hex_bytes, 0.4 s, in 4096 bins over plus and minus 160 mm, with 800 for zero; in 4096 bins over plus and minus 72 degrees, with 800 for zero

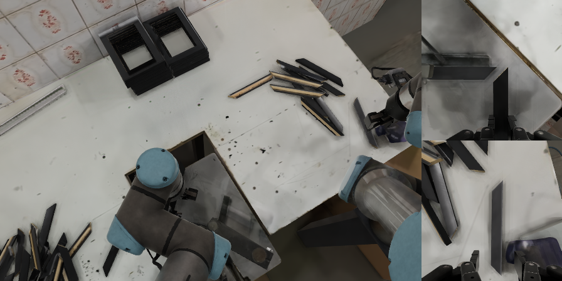R 472 920 342, -4 100 -2, 97 4 24, 50. L -97 930 148, 0 100 0, -97 0 24, 19. Camera 971, 0 95 31, 100 0 0

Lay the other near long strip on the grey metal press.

86C7FD805800800800A318037EE82F800800800FFF
